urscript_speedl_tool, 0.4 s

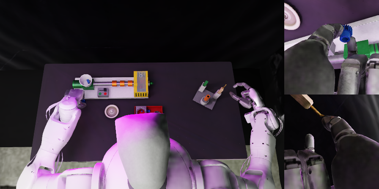R 474 1084 426, -74 45 50, -55 2 -84, 29, tips -50 -74 200, -47 -111 199, -28 -77 98, -6 -78 91, 12 -85 82. L -324 1175 395, 2 100 0, -34 0 94, 17, tips -44 84 193, -44 109 194, -26 79 99, -6 81 93, 13 86 83. Camera 1262, 0 94 35, 100 0 0

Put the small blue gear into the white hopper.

speedl(in_tool([0.000, 0.000, 0.000, 0.00, 0.00, 0.00]), a=5) # right
rq_move(173) # right
set_thumb([0.000, 0.000, 0.000]) # right
set_index([0.000, 0.000, 0.000]) # right
set_middle([0.000, 0.000, 0.000]) # right
set_ring([0.000, 0.000, 0.000]) # right
set_little([0.000, 0.000, 0.000]) # right
speedl(in_tool([-0.019, 0.052, -0.144, 0.00, 0.00, 0.00]), a=5) # left
rq_move(255) # left
set_thumb([0.000, 0.000, 0.000]) # left
set_index([0.000, 0.000, 0.000]) # left
set_middle([0.000, 0.000, 0.000]) # left
set_ring([0.000, 0.000, 0.000]) # left
set_little([0.000, 0.000, 0.000]) # left
